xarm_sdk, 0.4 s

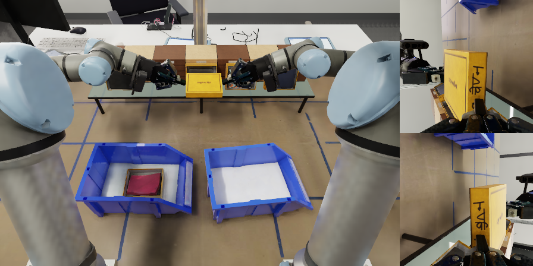R 657 -94 230, -1 91 -42, 0 42 91, 0. L 656 62 229, 0 -91 -42, -1 42 -91, 0. Camera 0 0 759, 62 0 -78, 0 -100 0
right.set_servo_cartesian([657.5, -94.2, 230.3, 114.6, -0.3, -179.3])
right.set_gripper_position(0)
left.set_servo_cartesian([656.1, 61.9, 228.9, -114.5, -0.6, -179.9])
left.set_gripper_position(0)

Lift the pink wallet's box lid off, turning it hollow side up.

right.set_servo_cartesian([656.7, -94.4, 227.1, 105.7, -19.3, -185.0])
left.set_servo_cartesian([655.7, 63.0, 226.4, -105.8, -19.7, -174.4])
